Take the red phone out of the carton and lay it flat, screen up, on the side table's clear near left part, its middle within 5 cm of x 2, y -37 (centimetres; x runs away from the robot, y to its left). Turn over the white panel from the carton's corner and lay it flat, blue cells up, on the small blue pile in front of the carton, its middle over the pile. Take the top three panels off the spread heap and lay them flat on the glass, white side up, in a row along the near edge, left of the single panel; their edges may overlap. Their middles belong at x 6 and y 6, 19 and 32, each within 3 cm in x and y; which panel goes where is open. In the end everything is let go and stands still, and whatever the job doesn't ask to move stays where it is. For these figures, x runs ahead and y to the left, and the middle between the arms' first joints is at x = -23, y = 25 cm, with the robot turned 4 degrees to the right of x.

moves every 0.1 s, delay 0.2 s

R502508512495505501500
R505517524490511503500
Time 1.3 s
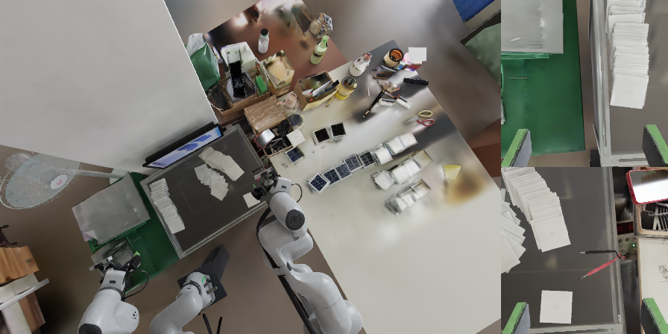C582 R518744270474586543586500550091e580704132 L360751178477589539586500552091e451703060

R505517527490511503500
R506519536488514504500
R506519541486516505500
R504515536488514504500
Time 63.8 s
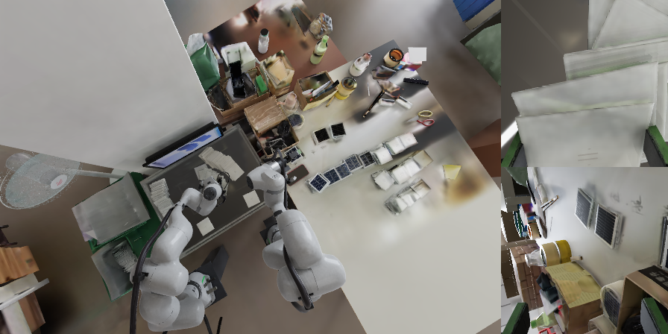C582 R568774309575545549462589475091e554677185 L451844264499599513515488598091e417706173

L500502499
L500501498
L500501498500501500492
L500501498500501500492
L499502498499501500493
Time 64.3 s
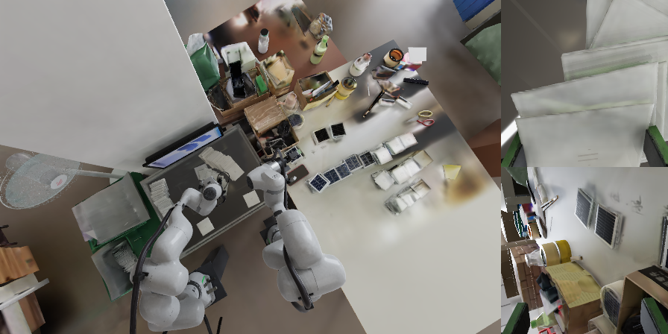C582 R568774309575545549462589475091e554677185 L451844265499599513515487598090e417706173

L499502497499500500494
L499502497499500500494
L499502497499500500494
L499502497
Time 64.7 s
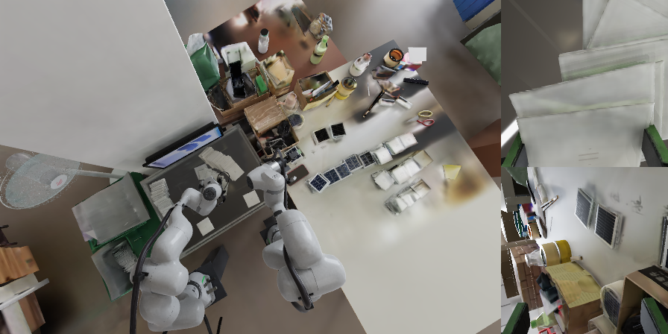C582 R568774309575545549462589475091e554677185 L451844265499599513516487598089e417706173

L500502497
L500502497
L500502497
L500495496
L500489495
L502480492
L504470489
L504471489
L502471492
L499474495
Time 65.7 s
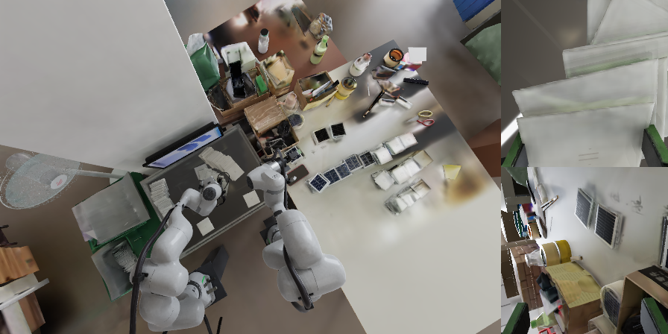C582 R568774309575545549462589475091e554677185 L452843263500599512516488598089e417705172

L498476497
L498478498
L498479499
L498481499
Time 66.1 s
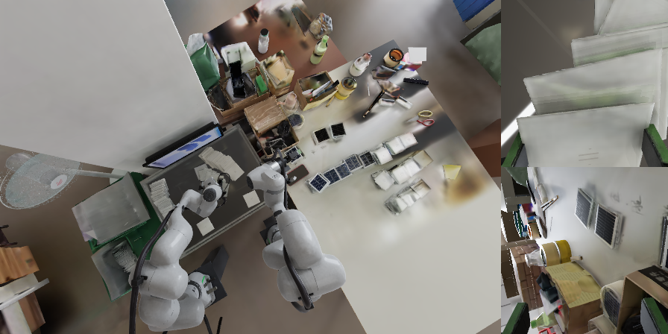C582 R568774309575545549462589475091e554677185 L453842262500599512516488598089e417703171

L499486499
L500493498
hold
L501503500
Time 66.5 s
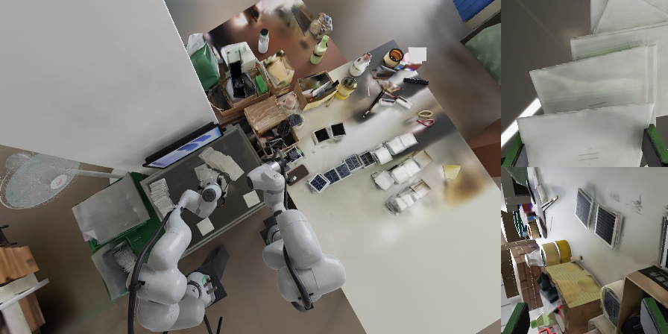C582 R568774309575545549462589475091e554677185 L452836262499599513516488598089e417701169

L501504501
L501503502
L501503503
L501502503
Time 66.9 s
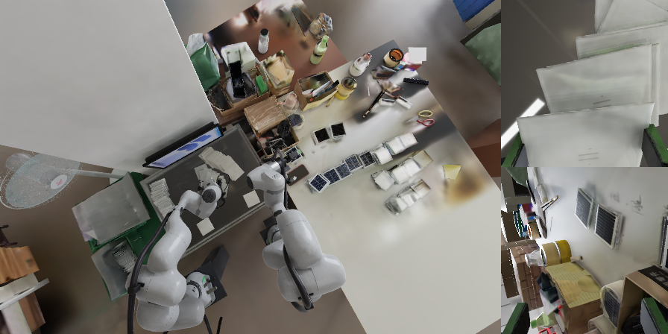C582 R568774309575545549462589475091e554677185 L452836261499599512516488598089e417700168

L501502503
L501502503
L501502503
L501502503
L501501504
L501500504
L501500504
L501500503
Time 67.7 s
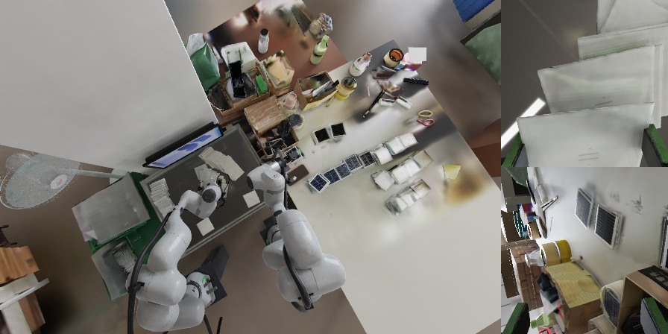C582 R568774309575545549462589475091e554677185 L452837261499599512516488598089e417701168

L501500502
hold
hold
hold
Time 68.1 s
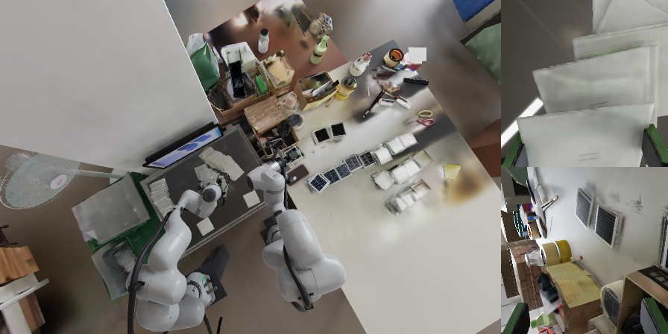C582 R568774309575545549462589475091e554677185 L452837262499599512516488598089e417701168

L502501487499508499481
L503501475498516498490
L503501462496521497490
L500500454496524497490
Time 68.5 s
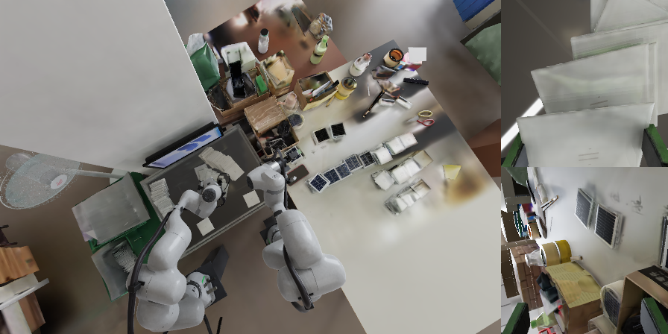C582 R568774309575545549462589475091e554677185 L453837261500599512522489597089e416701168

L498497450496525497490
L497494448496525498490
L497493447496526499490
L497493447497526499490
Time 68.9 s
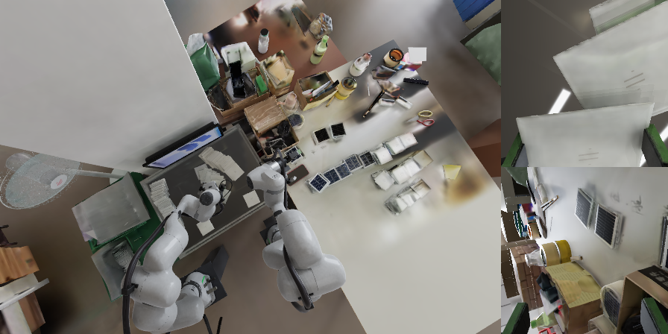C582 R568774309575545549462589475091e554677185 L455839250507600505545492589089e411699166

L497493447497526499490
L496494447497526499490
L495494448497525499490
L495495451497523500490
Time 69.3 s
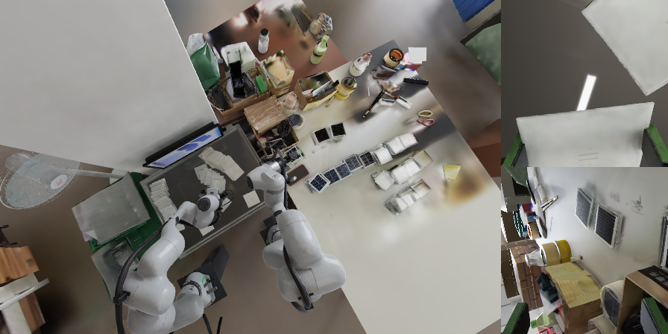C582 R568774309575545549462589475091e554677185 L456839237511599499567493574089e408696162

L494495461498518501490
L493500468499512502490
L493504473499507502490
L493506477499505502490
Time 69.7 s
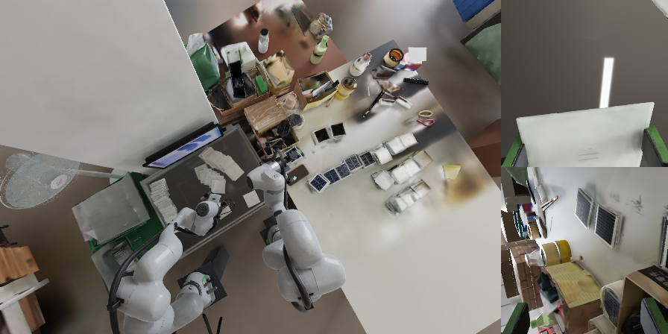C582 R568774309575545549462589475091e554677185 L457840227513599494580493559089e406694159

L494506481500504502490
L494505484501503502490
L494503489502502502490
L493505491502502502490
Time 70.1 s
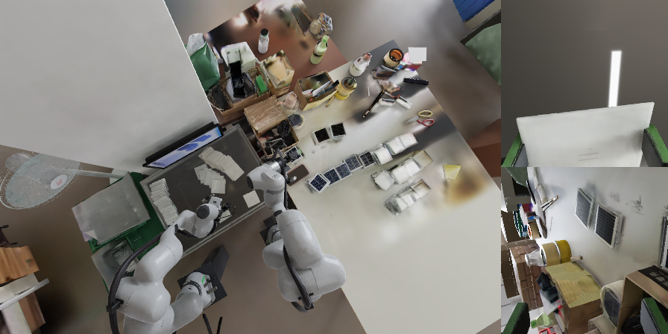C582 R568774309575545549462589475091e554677185 L457842222513599491582494556089e405694159

L492506493502502503490
L492508493502502503490
L494509493501501503490
L496507494
